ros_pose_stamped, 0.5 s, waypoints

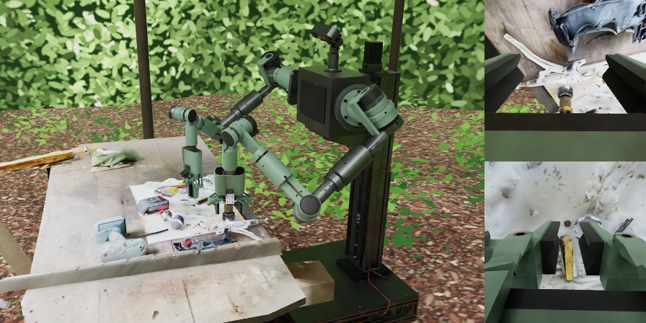R 487 -149 65, 0 0 -100, 41 -91 0, 18. L 457 233 151, -12 -38 -92, 95 -31 0, 70. Camera 943 1676 888, -32 -88 -34, -94 35 0
right_pose: {position: {x: 0.4873, y: -0.1490, z: 0.0648}, orientation: {x: 0.978, y: 0.208, z: 0.002, w: 0.001}}
right_gripper: {position: 0.0180}
left_pose: {position: {x: 0.4574, y: 0.2325, z: 0.1514}, orientation: {x: 0.794, y: 0.574, z: -0.162, w: 0.120}}
left_gripper: {position: 0.0696}

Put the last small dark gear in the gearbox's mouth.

right_pose: {position: {x: 0.4881, y: -0.1479, z: 0.0499}, orientation: {x: 0.978, y: 0.209, z: 0.003, w: -0.001}}
right_gripper: {position: 0.0198}
left_gripper: {position: 0.0709}
